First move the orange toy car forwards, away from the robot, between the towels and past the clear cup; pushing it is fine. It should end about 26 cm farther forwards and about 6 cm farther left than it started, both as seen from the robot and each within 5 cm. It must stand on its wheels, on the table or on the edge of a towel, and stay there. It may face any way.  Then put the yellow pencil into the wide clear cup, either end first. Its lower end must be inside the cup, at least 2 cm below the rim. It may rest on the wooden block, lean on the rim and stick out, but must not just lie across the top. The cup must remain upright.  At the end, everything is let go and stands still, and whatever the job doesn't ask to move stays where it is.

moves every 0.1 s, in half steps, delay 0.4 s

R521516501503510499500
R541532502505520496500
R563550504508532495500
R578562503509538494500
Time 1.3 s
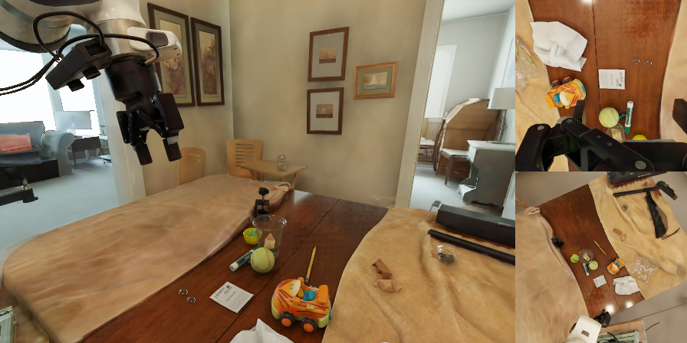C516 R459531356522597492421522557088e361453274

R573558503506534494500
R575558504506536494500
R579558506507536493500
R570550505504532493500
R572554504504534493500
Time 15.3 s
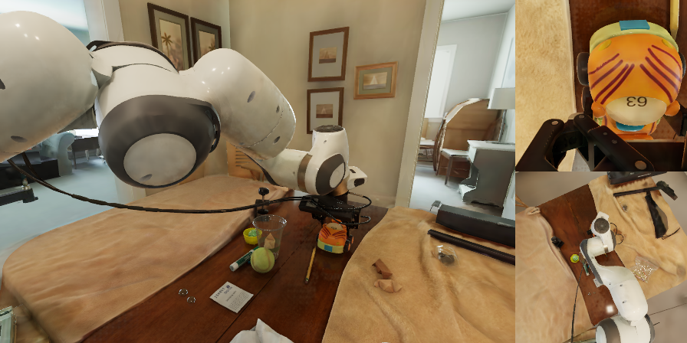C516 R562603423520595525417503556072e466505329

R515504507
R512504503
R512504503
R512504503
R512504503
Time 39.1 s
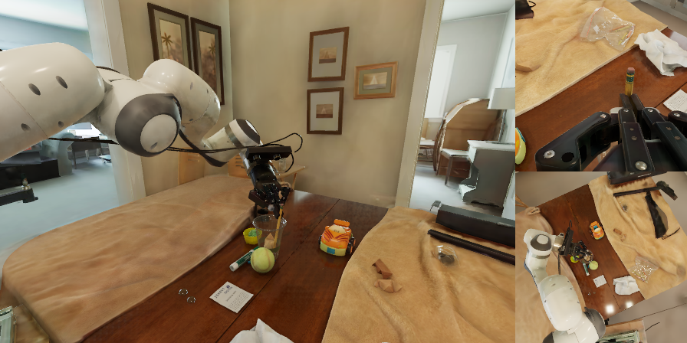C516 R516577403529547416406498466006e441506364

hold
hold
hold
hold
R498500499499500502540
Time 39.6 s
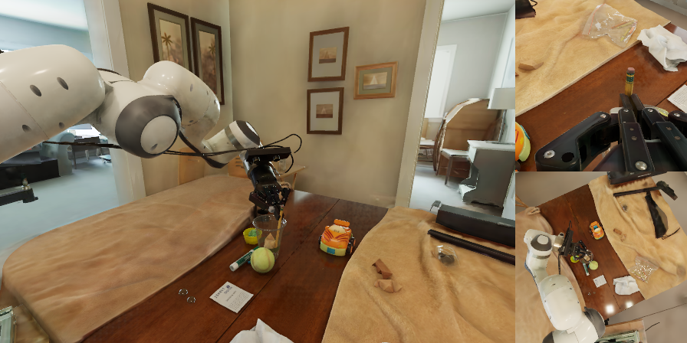C516 R516578403529547417406500466006e441507364

R498498499499500502540
R497492501499500502540
R498486503500500500540
R495460511499500502540
R492436516499500502540
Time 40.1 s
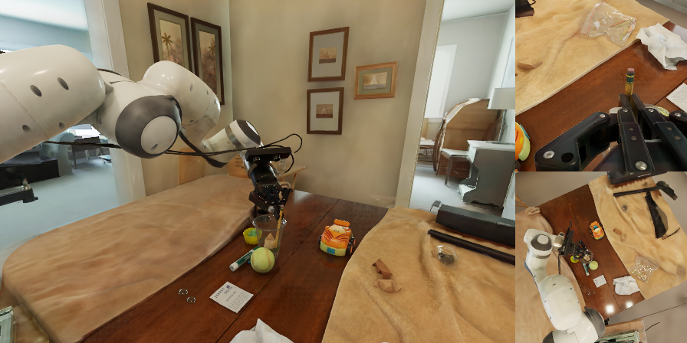C516 R516579403529548417406499467017e440507364

R488402523496500502540
R483378527496500502534
R483376527496498502525
R485386524496498502516
R491422511495500504506
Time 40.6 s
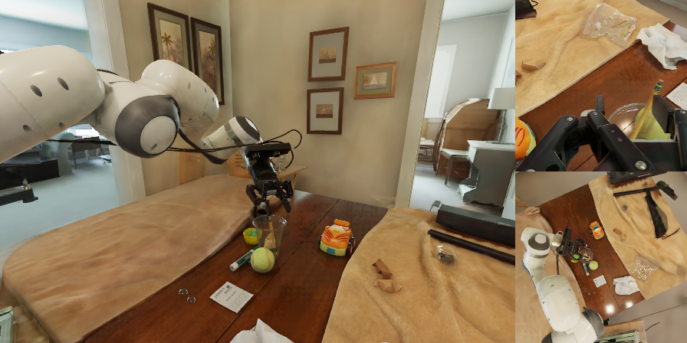C516 R516575406529548417406501467058e439507365

R497454498495500504500
R502480492495500504500e497514505
R506496487493500503500
R504498486493502503500
R504496486493500503500
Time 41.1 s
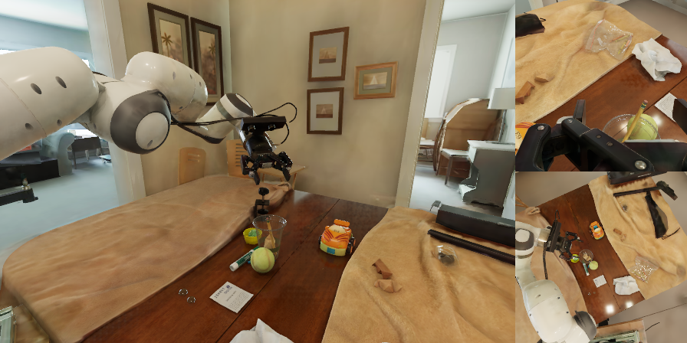C516 R513556412530549418406501466088e434507369

R506494490
R506494494
R501494498
hold
hold
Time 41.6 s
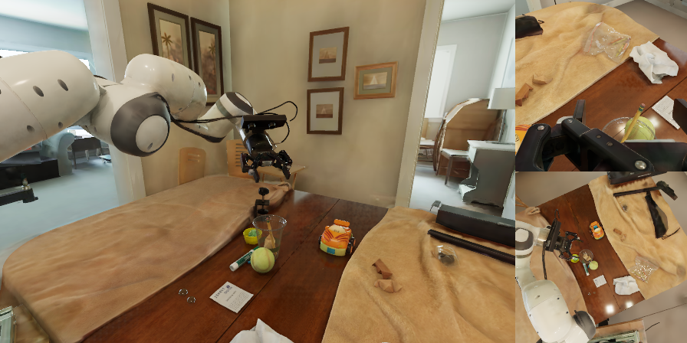C516 R513556411529548417406500467088e433508370

hold
hold
hold
hold
hold
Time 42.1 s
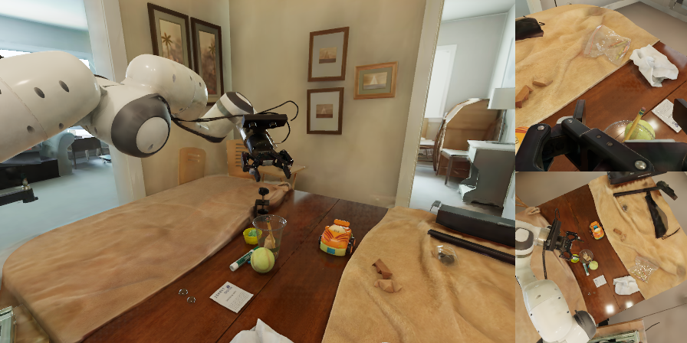C516 R513555411529547417406499466088e434508369

hold
hold
hold
hold
hold
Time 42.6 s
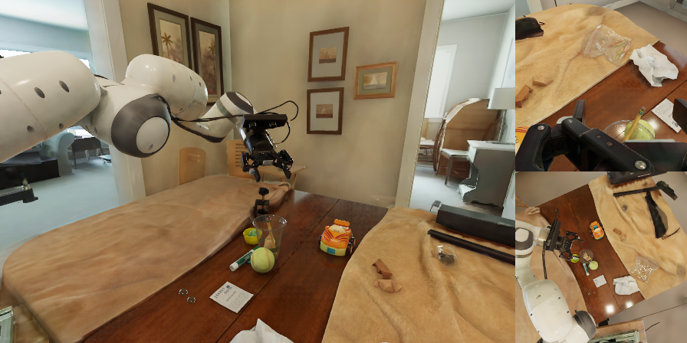C516 R513555410529547417406499466088e434508369

hold
hold
hold
hold
hold
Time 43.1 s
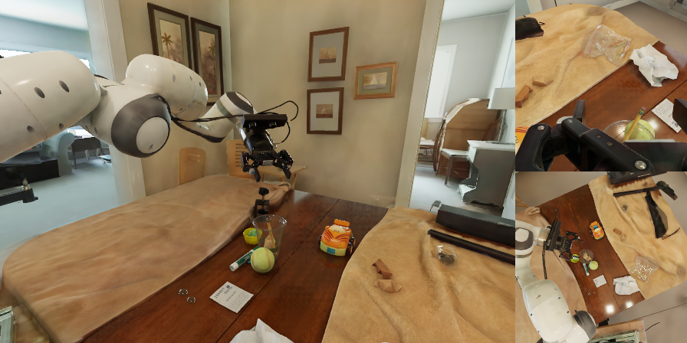C516 R513555410529547417406499466088e434508369

done
